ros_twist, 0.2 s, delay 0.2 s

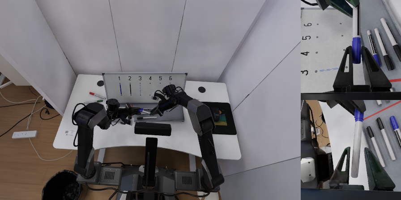R 344 11 147, -16 74 -65, 89 -18 -43, 24. L 356 92 139, 42 -85 -31, -47 10 -88, 15. Camera -109 5 1059, 51 2 -86, 8 -100 3

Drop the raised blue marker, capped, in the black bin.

right_twist: {linear: {x: 0.027, y: -0.003, z: -0.062}, angular: {x: 0.04, y: -0.42, z: 0.32}}
right_gripper: {position: 0.025}
left_twist: {linear: {x: 0.026, y: 0.218, z: 0.014}, angular: {x: -0.06, y: 0.11, z: 0.28}}
left_gripper: {position: 0.000}
